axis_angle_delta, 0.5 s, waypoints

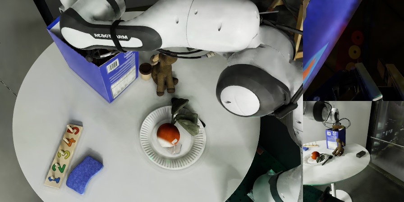R 735 193 103, -1 0 -100, -74 67 1, 31. Camera 213 383 798, 34 -29 -89, -64 -77 1

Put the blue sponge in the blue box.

position: 0.2 0.1 0.0; rotation: 0.06 -0.45 -0.89 1.0; gripper: 3.1
